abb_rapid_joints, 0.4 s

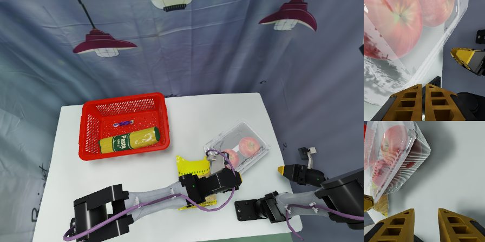R joints -75 97 46 -78 -37 -77, 127 -403 65, 44 64 -63, 0 -70 -71, 23. L joints -78 115 71 8 -1 -82, 113 -220 84, 19 -78 -60, -2 -61 79, 0. Camera 32 -19 803, 42 -3 -91, -9 -100 -1
T_ROB_R: MoveAbsJ [-74.7,96.8,46.0,-77.8,-36.6,-77.0], vmax, fine, tool0;
T_ROB_R: g_MoveTo 22.7;
T_ROB_L: MoveAbsJ [-78.3,115.0,70.9,7.6,-1.3,-82.0], vmax, fine, tool0;
T_ROB_L: g_MoveTo 0.0;

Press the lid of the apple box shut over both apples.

T_ROB_R: MoveAbsJ [-74.7,96.6,46.0,-80.9,-36.9,-76.5], vmax, fine, tool0;
T_ROB_R: g_MoveTo 18.1;
T_ROB_L: MoveAbsJ [-78.0,115.4,70.7,6.0,-4.9,-81.8], vmax, fine, tool0;
T_ROB_L: g_MoveTo 0.2;
